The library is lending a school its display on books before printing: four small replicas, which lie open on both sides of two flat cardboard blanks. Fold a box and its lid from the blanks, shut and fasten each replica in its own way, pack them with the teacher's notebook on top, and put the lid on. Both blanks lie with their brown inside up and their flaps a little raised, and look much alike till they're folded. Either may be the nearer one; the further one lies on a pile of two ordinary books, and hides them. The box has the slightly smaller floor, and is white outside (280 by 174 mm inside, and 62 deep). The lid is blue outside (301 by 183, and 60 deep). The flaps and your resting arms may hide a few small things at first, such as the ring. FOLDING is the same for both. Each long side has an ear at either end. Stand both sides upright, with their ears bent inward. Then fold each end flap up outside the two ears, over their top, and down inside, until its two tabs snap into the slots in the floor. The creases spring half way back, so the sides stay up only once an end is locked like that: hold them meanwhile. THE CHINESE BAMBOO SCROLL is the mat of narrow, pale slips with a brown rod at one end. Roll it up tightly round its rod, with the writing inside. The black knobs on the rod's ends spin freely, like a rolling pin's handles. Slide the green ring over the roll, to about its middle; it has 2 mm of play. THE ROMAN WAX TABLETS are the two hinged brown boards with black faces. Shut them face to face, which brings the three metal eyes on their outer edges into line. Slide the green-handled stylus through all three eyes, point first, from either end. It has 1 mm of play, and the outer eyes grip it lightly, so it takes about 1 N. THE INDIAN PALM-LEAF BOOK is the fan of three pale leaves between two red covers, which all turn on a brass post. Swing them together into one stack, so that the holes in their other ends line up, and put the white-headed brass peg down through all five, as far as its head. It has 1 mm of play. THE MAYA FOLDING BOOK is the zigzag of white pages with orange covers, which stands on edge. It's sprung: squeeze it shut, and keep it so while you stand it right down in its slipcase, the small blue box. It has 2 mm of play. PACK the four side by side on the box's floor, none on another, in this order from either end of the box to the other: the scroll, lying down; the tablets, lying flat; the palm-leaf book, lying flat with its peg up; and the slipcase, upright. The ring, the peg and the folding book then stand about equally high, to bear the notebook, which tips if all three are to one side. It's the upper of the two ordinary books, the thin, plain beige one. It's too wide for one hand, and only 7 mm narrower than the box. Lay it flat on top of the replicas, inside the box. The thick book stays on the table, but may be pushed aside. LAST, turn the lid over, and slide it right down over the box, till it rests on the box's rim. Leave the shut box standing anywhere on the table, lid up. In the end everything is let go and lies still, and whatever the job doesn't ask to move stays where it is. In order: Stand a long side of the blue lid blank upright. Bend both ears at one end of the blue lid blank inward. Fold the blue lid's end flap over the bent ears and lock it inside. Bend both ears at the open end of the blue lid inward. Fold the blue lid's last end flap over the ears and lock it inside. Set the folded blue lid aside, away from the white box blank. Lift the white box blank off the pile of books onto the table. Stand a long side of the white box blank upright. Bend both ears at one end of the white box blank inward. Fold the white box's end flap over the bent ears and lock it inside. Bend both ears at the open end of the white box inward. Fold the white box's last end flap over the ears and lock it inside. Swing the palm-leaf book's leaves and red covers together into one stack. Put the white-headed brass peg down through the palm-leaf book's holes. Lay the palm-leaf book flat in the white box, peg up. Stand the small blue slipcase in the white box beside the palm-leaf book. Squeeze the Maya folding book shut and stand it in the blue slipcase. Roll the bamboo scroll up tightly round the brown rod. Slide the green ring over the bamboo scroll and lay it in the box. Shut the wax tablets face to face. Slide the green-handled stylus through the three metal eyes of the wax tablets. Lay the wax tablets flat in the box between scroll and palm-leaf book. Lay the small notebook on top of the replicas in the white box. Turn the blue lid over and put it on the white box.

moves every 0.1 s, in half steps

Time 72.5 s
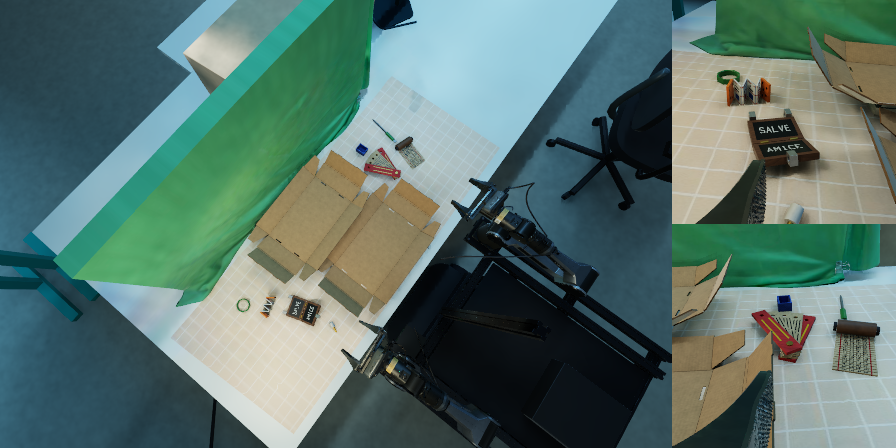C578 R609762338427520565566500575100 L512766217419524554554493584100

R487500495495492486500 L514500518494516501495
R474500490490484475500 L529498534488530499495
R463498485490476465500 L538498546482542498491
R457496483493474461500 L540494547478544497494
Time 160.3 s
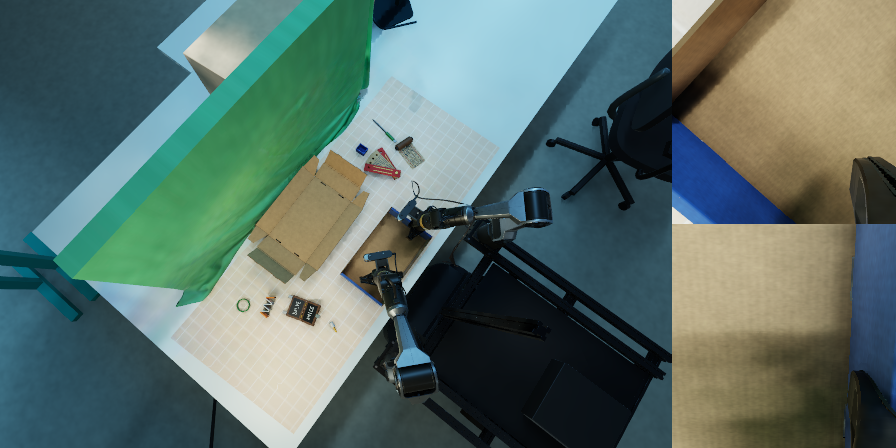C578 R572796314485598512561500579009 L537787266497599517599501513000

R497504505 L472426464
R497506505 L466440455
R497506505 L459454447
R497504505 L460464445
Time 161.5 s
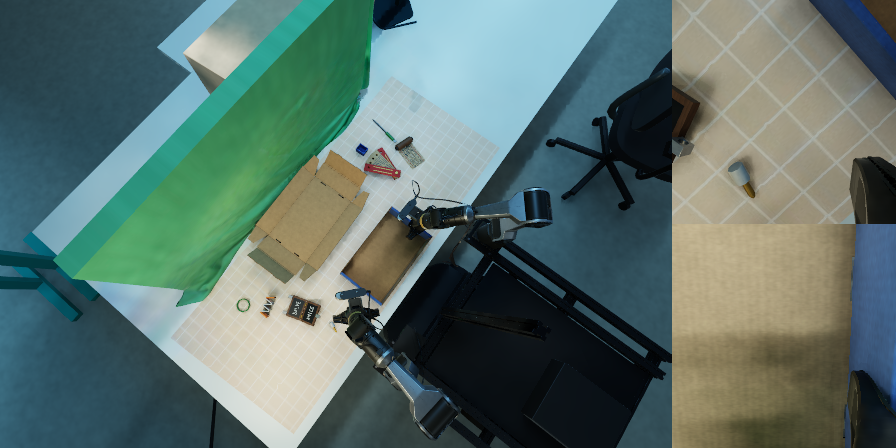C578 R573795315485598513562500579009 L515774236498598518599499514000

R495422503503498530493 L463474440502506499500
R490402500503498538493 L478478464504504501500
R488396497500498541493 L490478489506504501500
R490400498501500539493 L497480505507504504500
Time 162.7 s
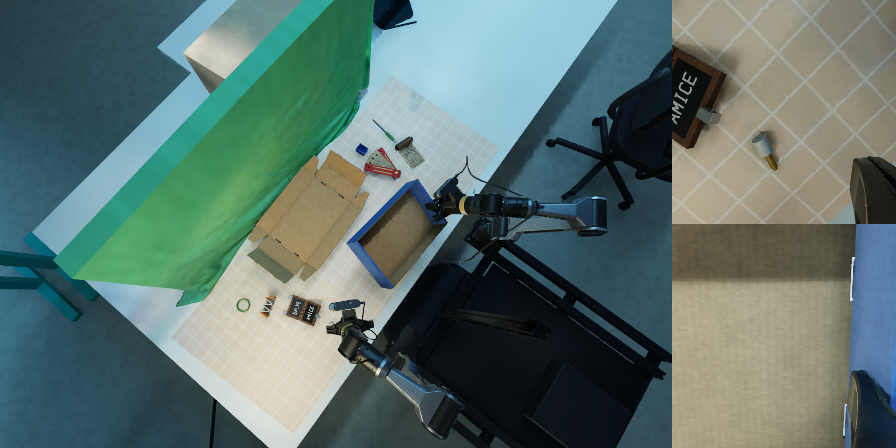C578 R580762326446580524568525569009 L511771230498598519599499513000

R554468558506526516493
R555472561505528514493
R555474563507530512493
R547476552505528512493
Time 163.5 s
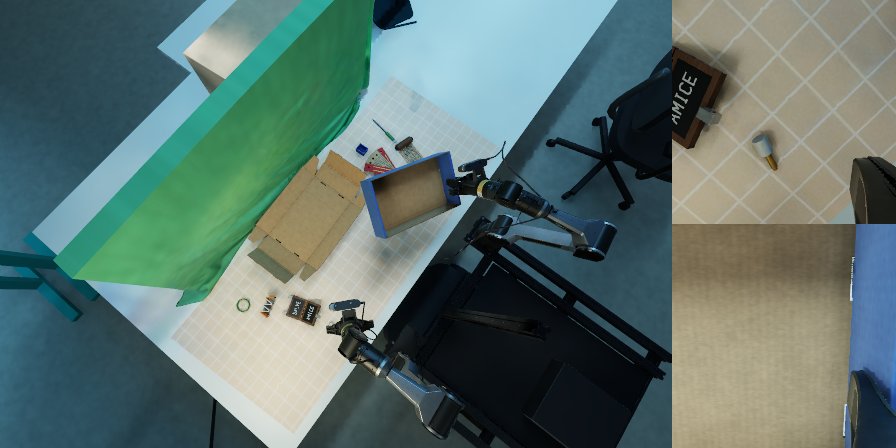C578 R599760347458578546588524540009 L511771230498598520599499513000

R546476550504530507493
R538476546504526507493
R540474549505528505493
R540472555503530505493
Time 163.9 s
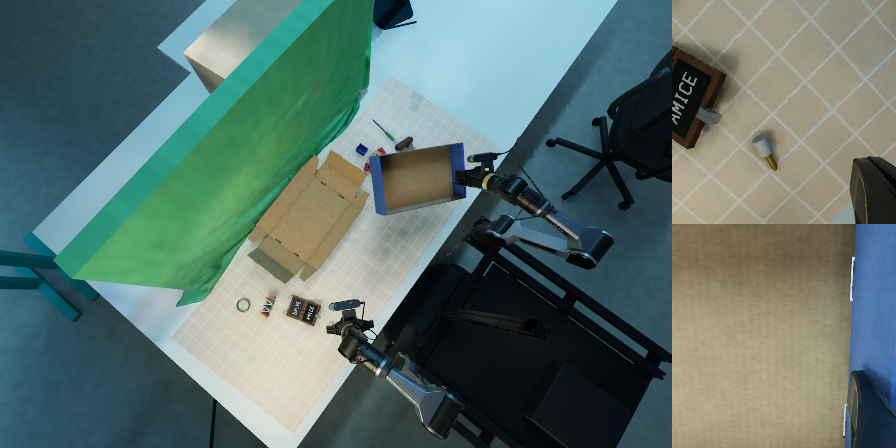C578 R608760355468578553594523524009 L511771230498598520599499513000

R533470551503526505493
R536472554503526505493
R542474557501528502493
R538476554501526502493
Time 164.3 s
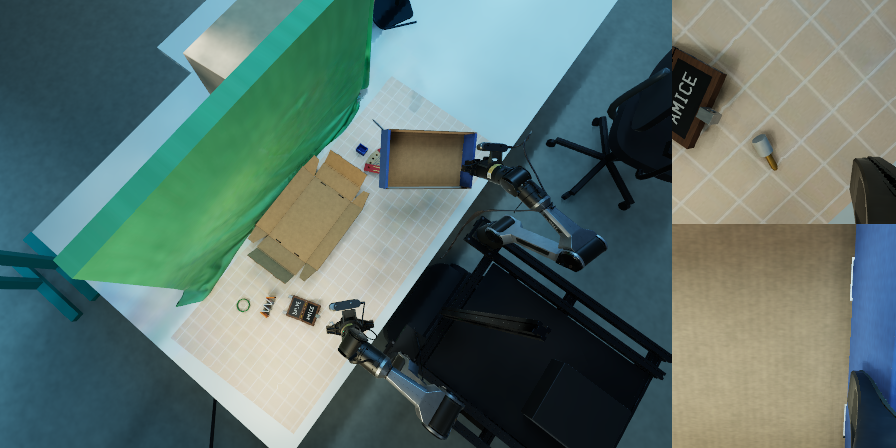C578 R616759362478580556597521508009 L511771230498598520599499513000

R542476557500526502493
R545478560500526502493
R546480558500526502493
R549484555500526502493
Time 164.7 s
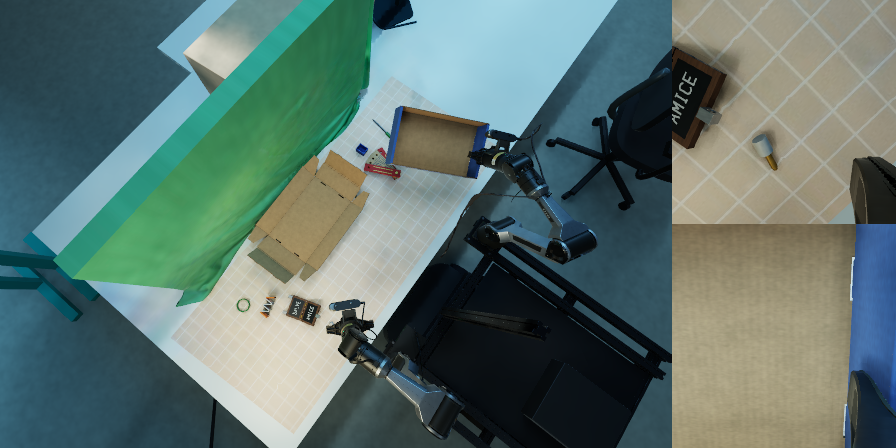C578 R626760372492583555598517488009 L511771230498598520599499513000

R552484556498526501493
R556486557498526501493
R559490555498526501493
R561492554498524501493
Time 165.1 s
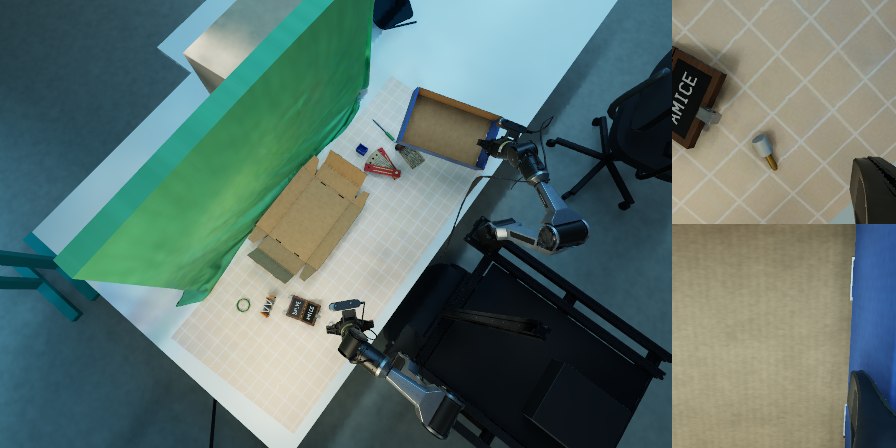C578 R638762380503587550595514470009 L511771230498598520599499513000

R563494554498524501493
R540488540501516502493
R540490540501514502493
R547492544500516502493
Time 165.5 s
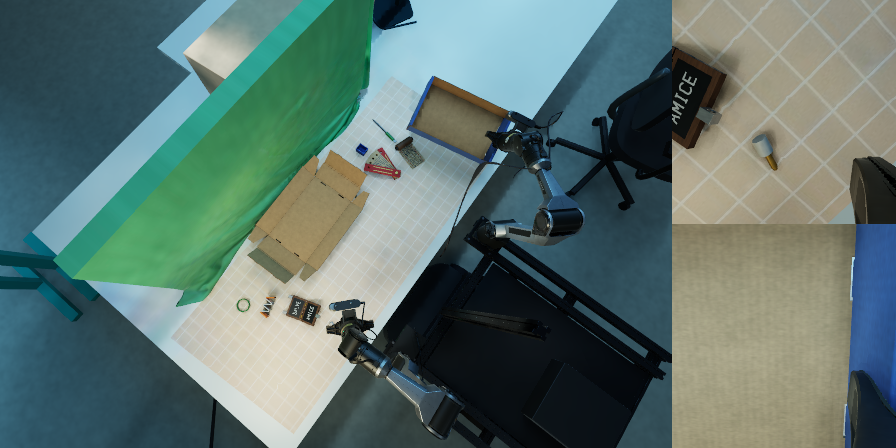C578 R647764386510589545590511459009 L511771230498598520599499513000

R560494551497520503493
R540490540501512502493
R540498538499510504493
R544508541497512503493
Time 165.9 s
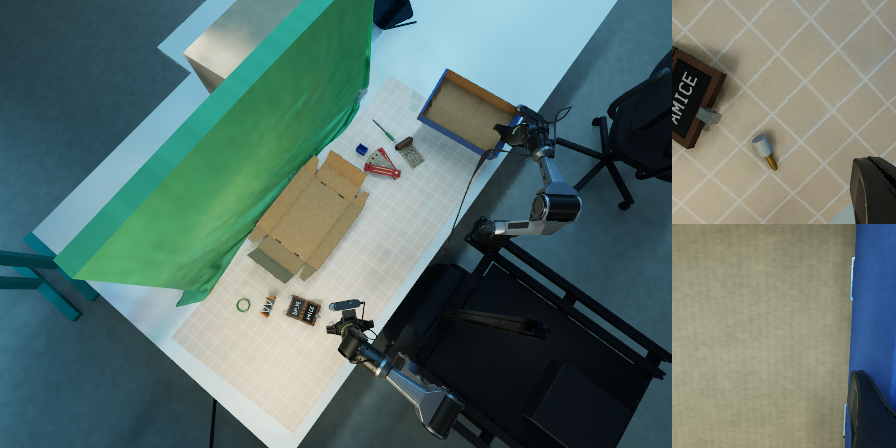C578 R657768391514591538586508449009 L511771230498598520599499513000

R557516547495514503493
R537506536499510504493
R528518529495506503493
R525534526491506504493
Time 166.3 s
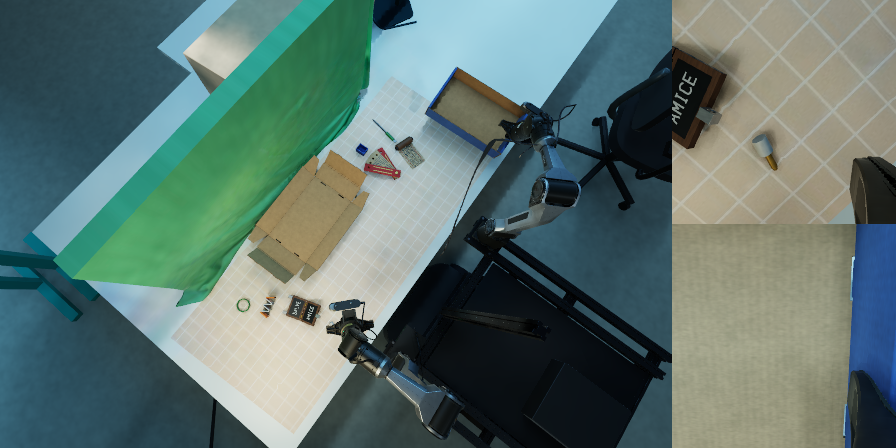C578 R664774395516594530582504443009 L511771230498598520599499513000

R528550527486506505493
R517530523493504504493
R508530516493502504493
R501532513495500505493
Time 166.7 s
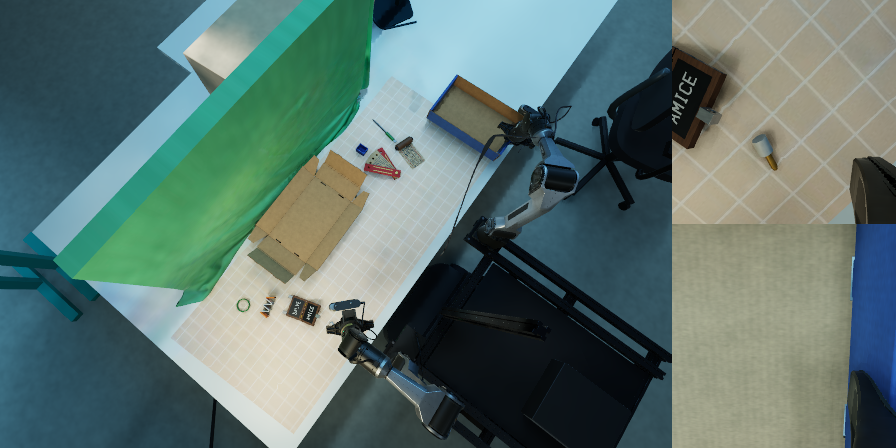C578 R668784395515597519580499440009 L511771230498598520599499513000

R499538512492500506493
R499534512495500505493
R498522516497500503493
R497512520
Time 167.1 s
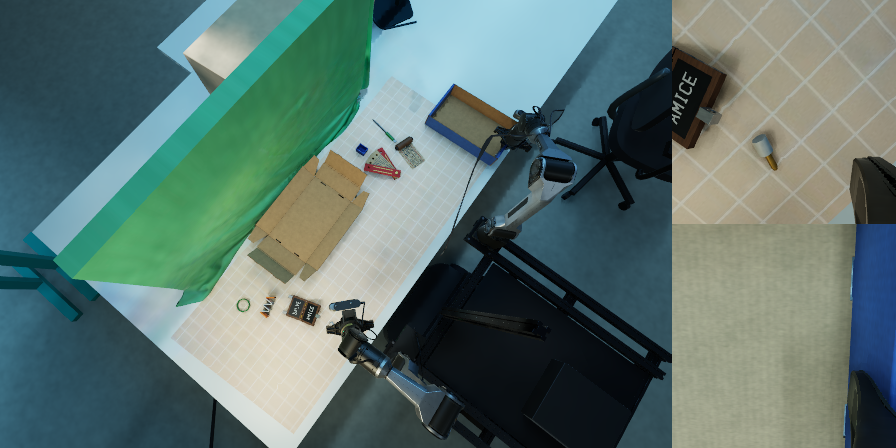C578 R669792394514598511579496439009 L511771230498598520599499513000

R497506522508500502493
R496506518508498502493
R495502513506498501493
R494504509
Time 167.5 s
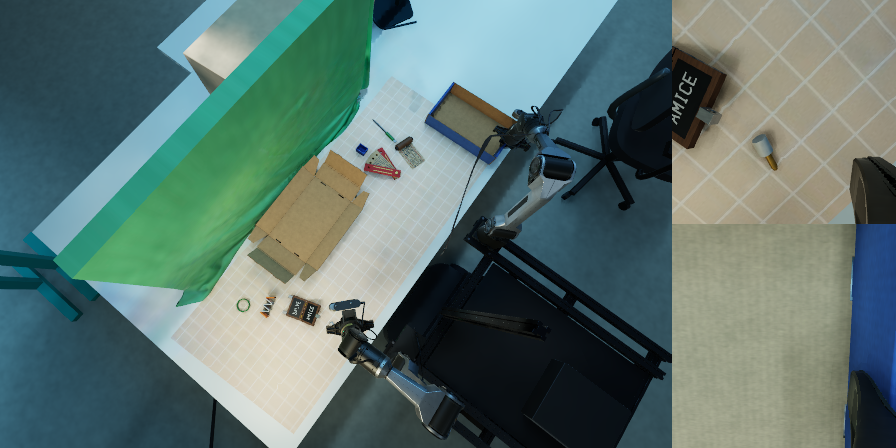C578 R669794396514598513579497439009 L511771230498598520599499513000

R495508505
R495512505
R493516502
R494510501
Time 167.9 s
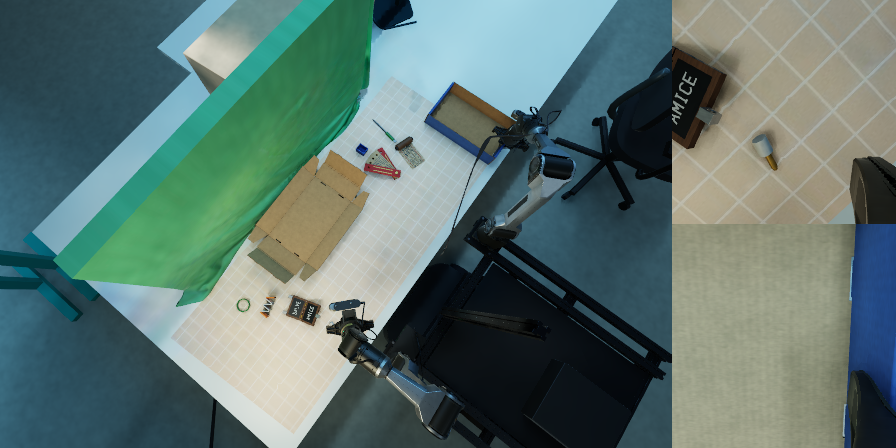C578 R669796397513598514580498439009 L511771230498598520599499513000

R494506501
R494506501
R494504501
R494506501
R494506501
R494504501
R494506501
R494504501
R494504501
R494506501
R494506501
R494504501
R496504501501500502521 L491496522506512510514
R496504501501500502521 L481490545512524519507
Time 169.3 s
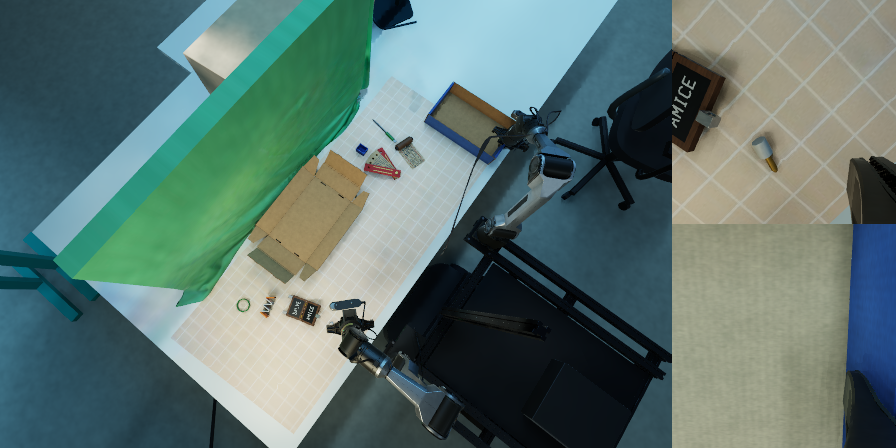C578 R669797396513598513580497440020 L511771232498598520600501509006

R496476501501500502515 L472484563516532527506
R497438505 L465482576517536531500
R498410508 L462486581517536531507
R498394510 L461490585515536530505
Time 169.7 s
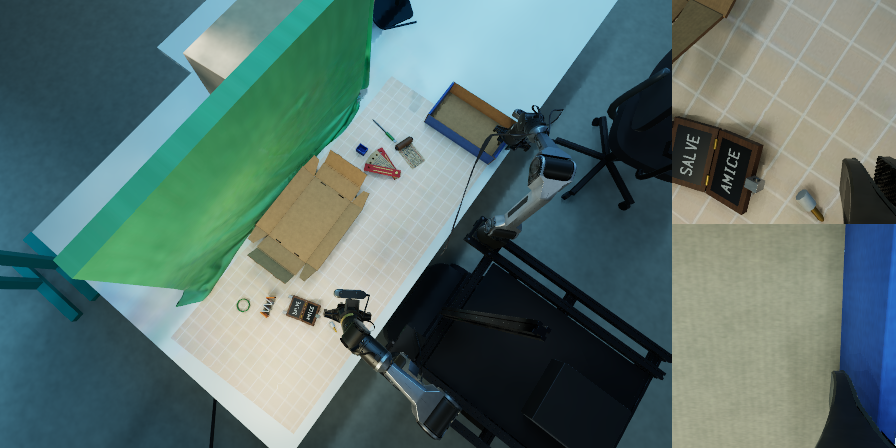C578 R668793396513598512579497439028 L507768241489595530599514492011

R473412493504484499500 L461498585513534530507
R448432477502472500500 L463502586512534528505
R443454474502468500500 L471504569509526523500
R433464470501464502505 L471512569507526522506
